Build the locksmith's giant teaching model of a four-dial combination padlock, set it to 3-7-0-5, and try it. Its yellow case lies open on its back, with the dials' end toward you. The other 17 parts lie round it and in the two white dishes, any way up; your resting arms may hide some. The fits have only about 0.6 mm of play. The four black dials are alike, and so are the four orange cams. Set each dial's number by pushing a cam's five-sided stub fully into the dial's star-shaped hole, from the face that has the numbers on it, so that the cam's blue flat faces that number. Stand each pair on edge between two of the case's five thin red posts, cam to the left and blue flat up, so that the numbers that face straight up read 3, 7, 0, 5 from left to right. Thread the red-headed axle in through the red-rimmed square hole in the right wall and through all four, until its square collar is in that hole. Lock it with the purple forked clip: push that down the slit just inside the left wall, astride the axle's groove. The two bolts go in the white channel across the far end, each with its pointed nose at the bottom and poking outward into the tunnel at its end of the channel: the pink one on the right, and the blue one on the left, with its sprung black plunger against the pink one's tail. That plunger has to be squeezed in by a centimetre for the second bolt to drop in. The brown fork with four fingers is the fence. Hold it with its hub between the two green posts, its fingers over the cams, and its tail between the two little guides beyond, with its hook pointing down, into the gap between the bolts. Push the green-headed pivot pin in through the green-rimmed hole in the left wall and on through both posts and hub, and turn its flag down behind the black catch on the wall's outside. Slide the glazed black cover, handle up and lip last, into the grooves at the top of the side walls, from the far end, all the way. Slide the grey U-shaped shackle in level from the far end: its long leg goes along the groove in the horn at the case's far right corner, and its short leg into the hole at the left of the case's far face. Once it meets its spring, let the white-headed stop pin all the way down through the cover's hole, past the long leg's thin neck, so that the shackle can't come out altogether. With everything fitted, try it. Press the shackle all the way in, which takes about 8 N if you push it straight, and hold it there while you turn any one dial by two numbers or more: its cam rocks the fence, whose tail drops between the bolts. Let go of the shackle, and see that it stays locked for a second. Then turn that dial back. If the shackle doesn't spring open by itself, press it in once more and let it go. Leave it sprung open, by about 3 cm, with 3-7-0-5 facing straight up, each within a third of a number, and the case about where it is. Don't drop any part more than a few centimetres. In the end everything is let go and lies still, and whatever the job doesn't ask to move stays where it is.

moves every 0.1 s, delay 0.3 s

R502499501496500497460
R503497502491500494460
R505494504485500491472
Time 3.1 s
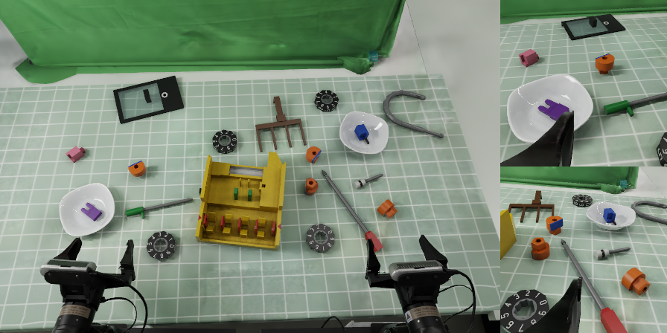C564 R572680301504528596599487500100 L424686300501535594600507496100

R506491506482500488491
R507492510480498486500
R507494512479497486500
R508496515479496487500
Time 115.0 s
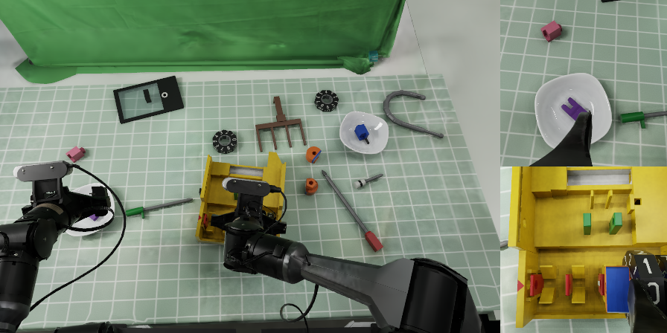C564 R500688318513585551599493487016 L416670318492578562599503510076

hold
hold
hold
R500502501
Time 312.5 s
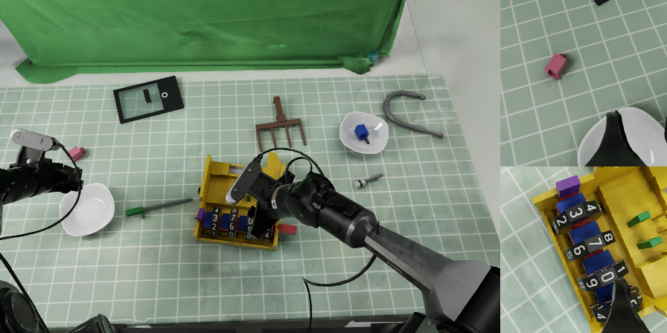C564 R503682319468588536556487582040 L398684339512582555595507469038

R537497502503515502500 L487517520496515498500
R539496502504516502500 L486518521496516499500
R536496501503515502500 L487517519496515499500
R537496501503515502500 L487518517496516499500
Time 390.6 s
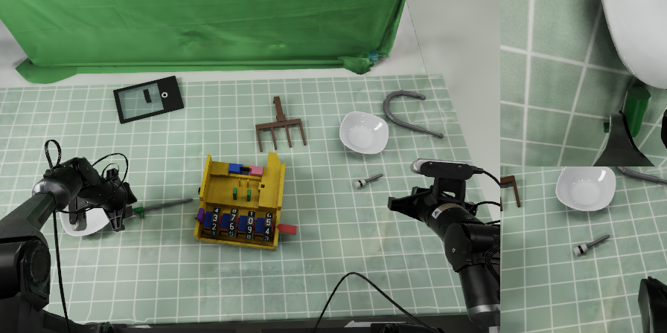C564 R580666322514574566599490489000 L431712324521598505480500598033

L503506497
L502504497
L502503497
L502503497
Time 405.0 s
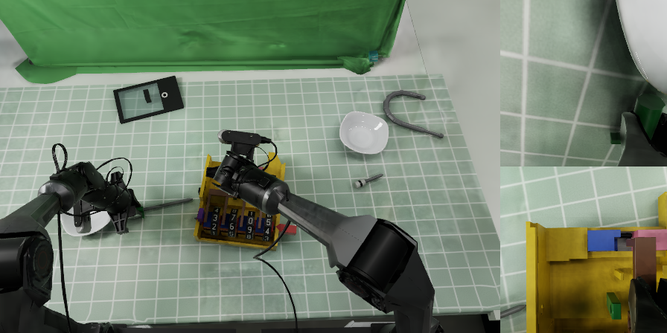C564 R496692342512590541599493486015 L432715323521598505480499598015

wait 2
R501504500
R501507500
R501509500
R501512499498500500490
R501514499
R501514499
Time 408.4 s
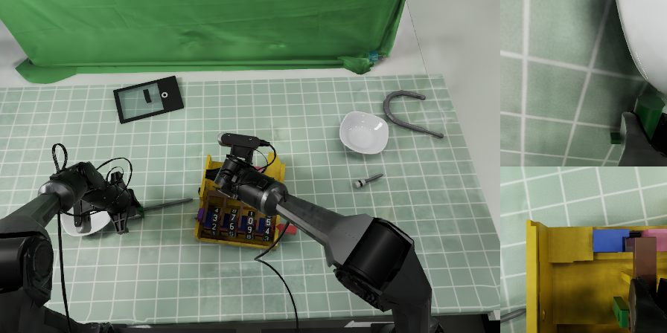C564 R495696342511590542599495486015 L432715323521598505480499598015

R498492500
R499493499
R499495499
R499496499
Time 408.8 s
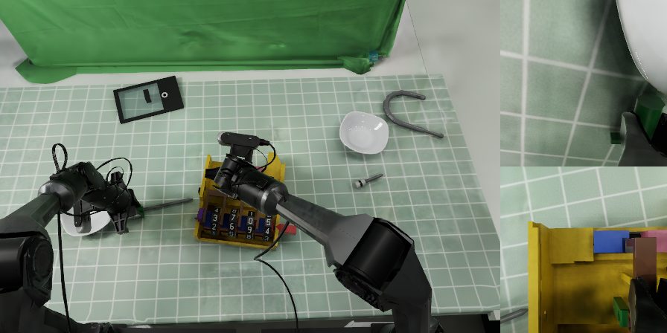C564 R495695343510590542599495487015 L432715323521598505480499598015

R499497500
R500498500
hold
hold
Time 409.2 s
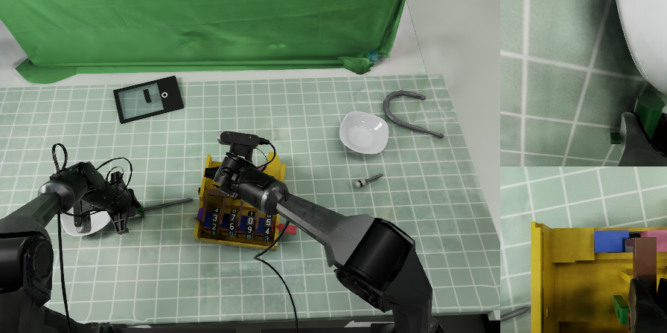C564 R495694343510590542599495487015 L432715323521598505480499598015

hold
hold
R503501499498500499490
R505502498497500498490
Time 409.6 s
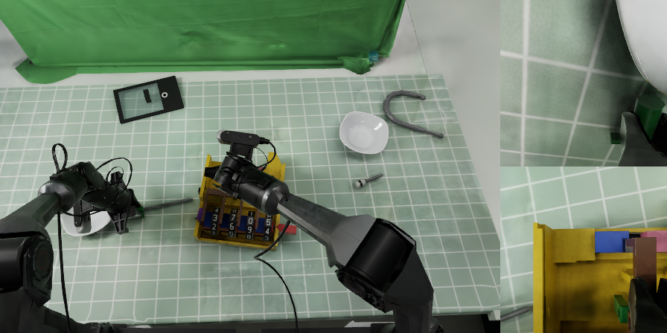C564 R495694343510590542599496487015 L432715323521598505480499598015

R505502499
R504501500
R502500501
hold
hold
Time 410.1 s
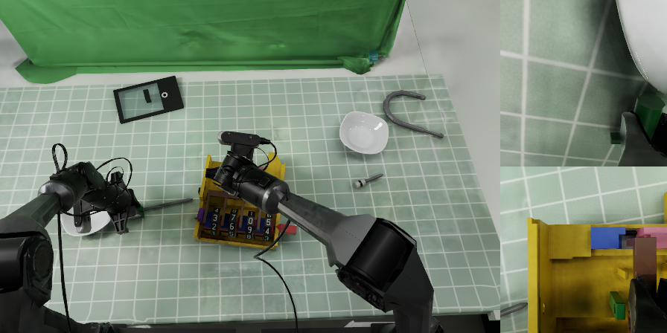C564 R496694342511591540599494487015 L432715323521598505480499598015

hold
R501500502
R501501502
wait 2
R499504501
R499507501
R499507501
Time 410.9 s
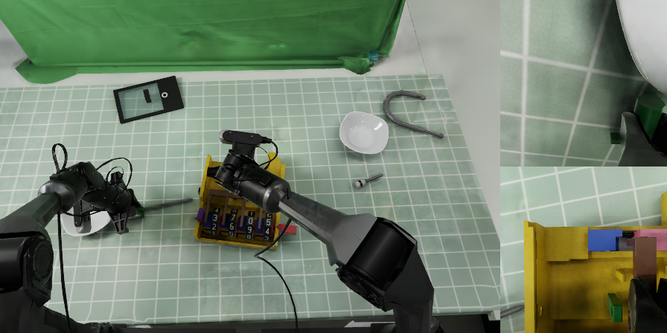C564 R496694342511591540599494487015 L432715323521598505480499598015

R499509500
R499511500
R500512500
R500514500
R500516500
R501517500
R501518500
R501516501
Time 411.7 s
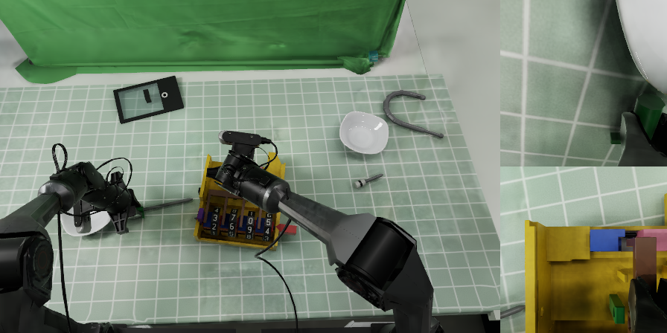C564 R496695342510591540599494487015 L432715323521598505480499598015

R501513501
R501510501
R501509500
R501509501
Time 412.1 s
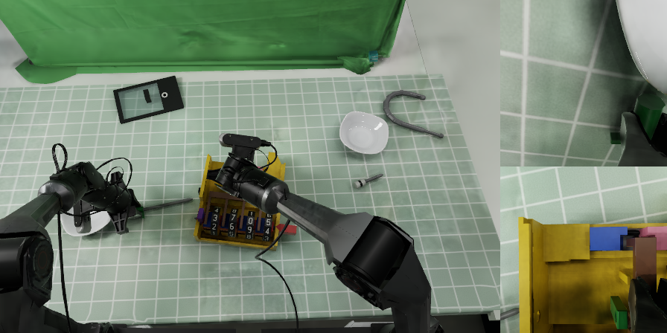C564 R496698342511591539599494487015 L432715323521598505480499598015

R501508501
R501507500
R501504500
R500502500
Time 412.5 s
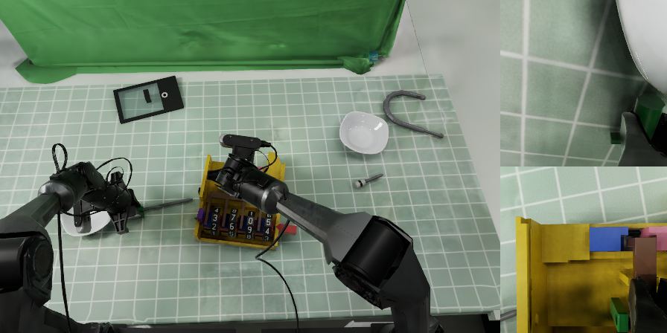C564 R496699342511591539599494487015 L432715323521598505480499598015

hold
hold
L500491500
L500482501
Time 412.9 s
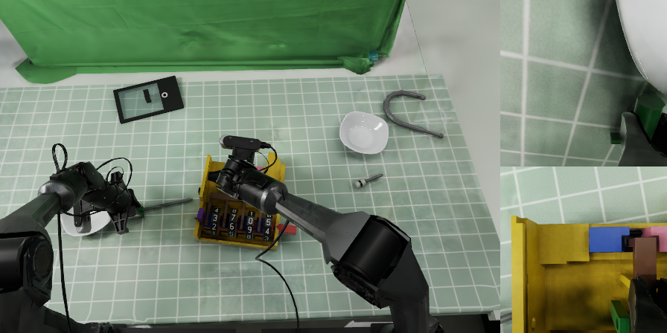C564 R496700342511591540599494487015 L432715323521598505480499598015

L501470510504503501490
L501460519508506501490
L503460529512512502490
L504464534513516502490
L505475530511517502490
L505484522508516502490
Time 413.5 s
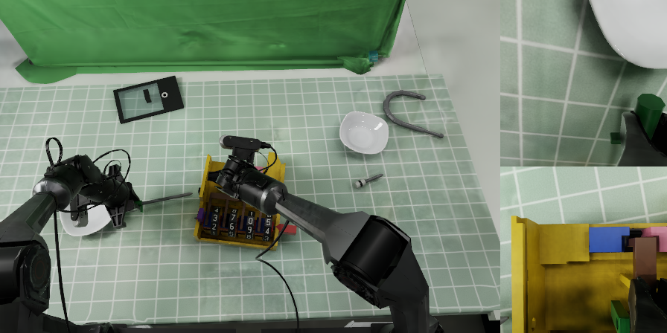C564 R496700342511591540599494487015 L433706328521597509484494599015

L505492515504513501490
L505496511502511501490
L504496508502508500490
L504498507501507500490
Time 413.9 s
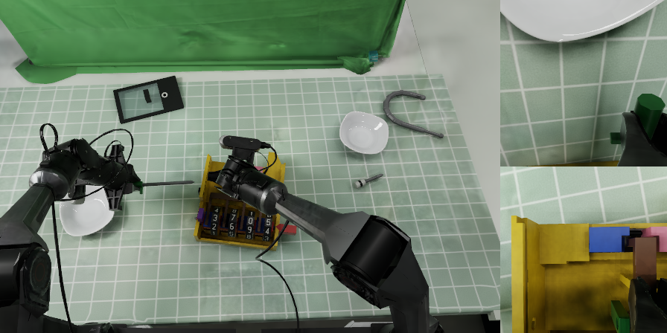C564 R496700342511591540599494487015 L434701335521596516501484599015

L504501506500508500490
L505502506500509500490
L505501505500508500490
L504499504501505500490
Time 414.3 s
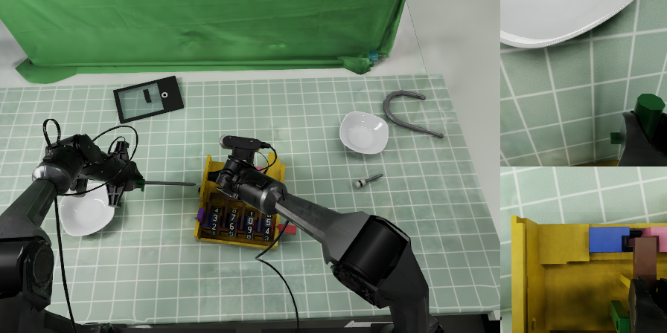C564 R496700342511591540599493487015 L434702337522597514510483598015

L503497503
L502496503
L502496503
L501496503
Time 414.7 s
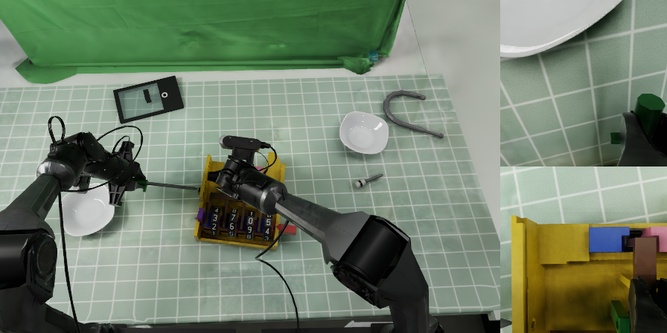C564 R496700342511591540599493487015 L435703337522597512516484597015

L501496503
L501496503
L501497502
L501498501
hold
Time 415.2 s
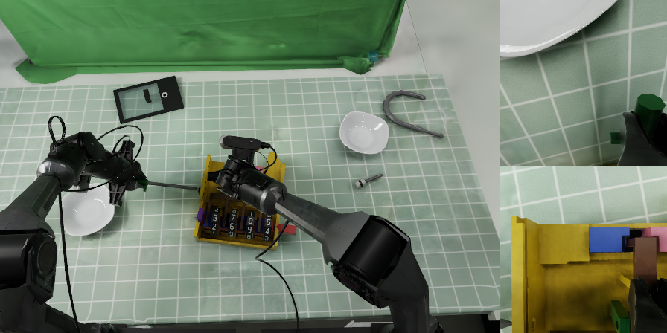C564 R496700342511591540599493487015 L435703338522597513516483597015

hold
hold
hold
L499500500
